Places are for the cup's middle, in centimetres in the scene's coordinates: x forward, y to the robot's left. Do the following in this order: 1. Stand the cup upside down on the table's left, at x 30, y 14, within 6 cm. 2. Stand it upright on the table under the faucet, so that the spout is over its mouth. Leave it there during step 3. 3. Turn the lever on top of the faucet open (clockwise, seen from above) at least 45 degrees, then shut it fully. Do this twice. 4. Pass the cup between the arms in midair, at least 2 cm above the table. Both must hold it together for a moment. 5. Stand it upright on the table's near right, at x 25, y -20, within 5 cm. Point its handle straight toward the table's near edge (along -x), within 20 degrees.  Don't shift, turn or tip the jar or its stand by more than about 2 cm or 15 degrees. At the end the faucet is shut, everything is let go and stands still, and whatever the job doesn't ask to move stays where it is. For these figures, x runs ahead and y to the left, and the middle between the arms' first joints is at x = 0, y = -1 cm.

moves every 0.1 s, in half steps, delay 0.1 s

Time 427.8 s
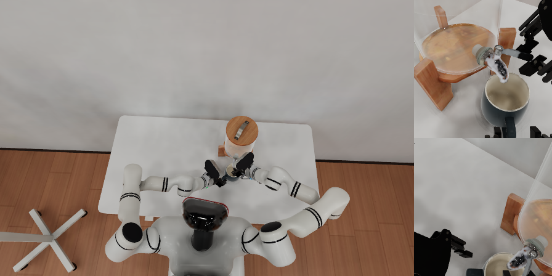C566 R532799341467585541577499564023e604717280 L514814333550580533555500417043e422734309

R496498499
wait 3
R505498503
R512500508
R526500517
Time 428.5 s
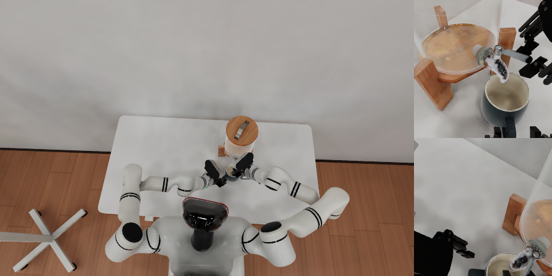C566 R532799341466585541577500564023e604716280 L514814333550580533555500417043e422734309

R537502521
R537502521
R533500522
R526500515
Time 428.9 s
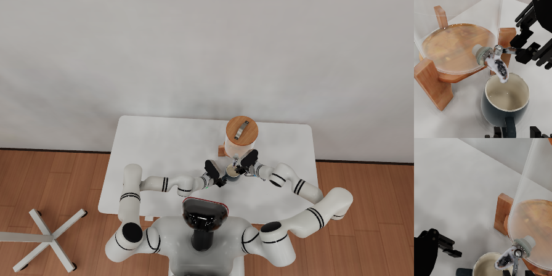C566 R537799345466585541577500564023e605713280 L514814333550580533555500417043e422734309

R516500509
R514502509
R515502511
R519502512
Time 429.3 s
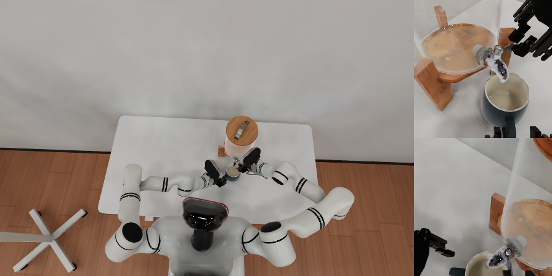C566 R539799346465585541577500564023e606711279 L514814333550580533555500417043e422734309

R519500512
R519500512
R516502509e501504496
R511502504e501506496
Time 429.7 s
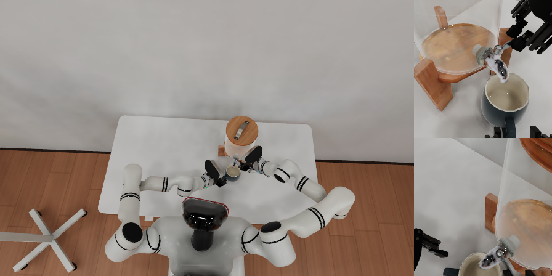C566 R541799348465585541577500564023e606710280 L514814333550580533555500417043e422734309

R509502502
R509502502
R509502502
R509502502
R507502503
R507502503
R507502503
R504500501
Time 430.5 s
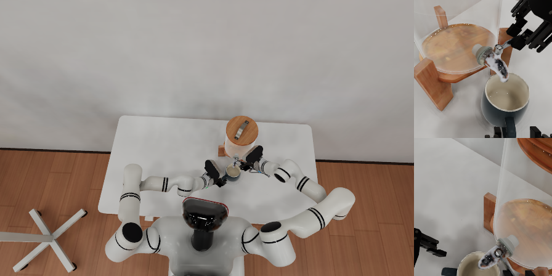C566 R542799349466585541577500564023e606711279 L514814333550580533555500417043e422734309

hold
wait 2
R495500495
R487500488
R474498481
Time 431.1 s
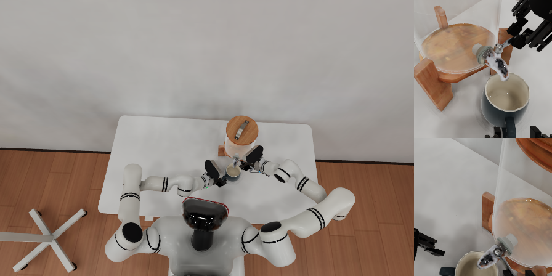C566 R543799349467585541577499563023e606711279 L514814333550580533555500417044e422734309

R462498473
R457498472
R455500471
R451498471
